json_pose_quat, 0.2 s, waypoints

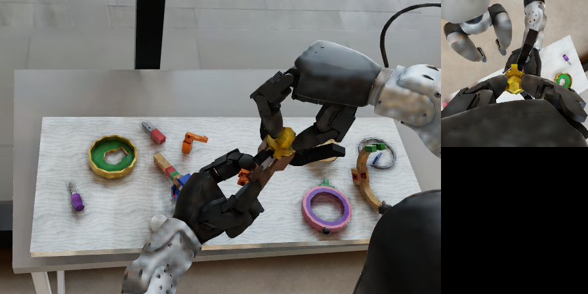R 270 21 283, -27 31 -91, 41 89 18, 16, tips -19 87 122, -17 111 114, -53 60 56. L 268 40 202, -10 -70 71, 97 -23 -8, 23, tips 2 67 127, 1 97 130, 42 40 58. Camera -135 202 780, 61 -16 -78, -8 -99 14
{"right": {"position": [0.270, 0.021, 0.283], "rotation": [0.168, -0.192, -0.958, -0.130], "gripper": 0.016, "thumb": [-0.019, 0.087, 0.122], "index": [-0.017, 0.111, 0.114], "middle": [-0.053, 0.060, 0.056]}, "left": {"position": [0.268, 0.040, 0.202], "rotation": [0.561, 0.275, 0.266, -0.734], "gripper": 0.023, "thumb": [0.002, 0.067, 0.127], "index": [0.001, 0.097, 0.130], "middle": [0.042, 0.040, 0.058]}}

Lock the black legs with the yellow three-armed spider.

{"right": {"position": [0.271, 0.020, 0.282], "rotation": [0.181, -0.287, -0.930, -0.139], "gripper": 0.000}, "left": {"position": [0.268, 0.041, 0.202], "rotation": [0.561, 0.275, 0.265, -0.735], "gripper": 0.000, "thumb": [0.002, 0.068, 0.127], "index": [0.002, 0.098, 0.131]}}
